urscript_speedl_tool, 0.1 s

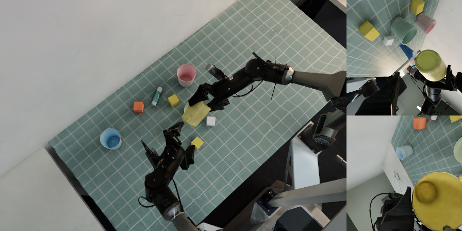R 87 952 326, -76 55 -36, 61 79 -8, 72. L 38 948 220, 39 49 78, -40 -67 63, 91. Camera 1161, 0 96 29, 100 0 0

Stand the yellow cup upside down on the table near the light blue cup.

speedl(in_tool([0.006, 0.006, -0.029, 0.14, 0.07, 0.30]), a=5) # right
rq_move(174) # right
speedl(in_tool([0.009, 0.041, 0.031, -0.05, -0.17, -0.28]), a=5) # left
rq_move(25) # left
